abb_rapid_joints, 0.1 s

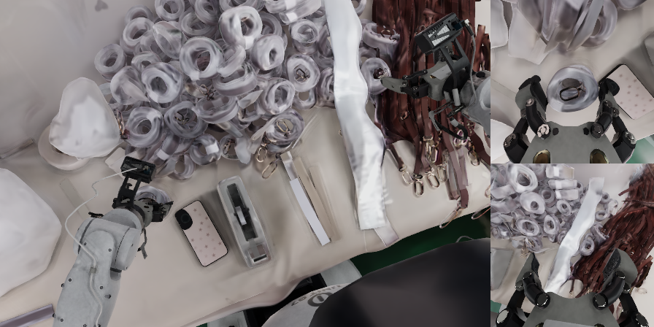R joints -87 -37 111 -126 -29 5 68, 451 -348 298, 78 20 -60, 25 -97 -1, 120. L joints 70 -40 -58 -107 45 -3 -61, 415 251 61, 40 -21 -89, -58 -82 -6, 98. Camera 226 70 1002, 20 -7 -98, -34 -94 0
T_ROB_R: MoveAbsJ [-86.7,-36.9,110.6,-125.9,-29.1,4.9,68.1], vmax, fine, tool0;
T_ROB_R: g_MoveTo 120.2;
T_ROB_L: MoveAbsJ [70.3,-40.4,-58.4,-107.3,44.8,-2.6,-60.9], vmax, fine, tool0;
T_ROB_L: g_MoveTo 97.6;

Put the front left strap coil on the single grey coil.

T_ROB_L: MoveAbsJ [70.5,-40.9,-57.9,-106.7,45.5,-2.7,-60.3], vmax, fine, tool0;
T_ROB_L: g_MoveTo 120.2;
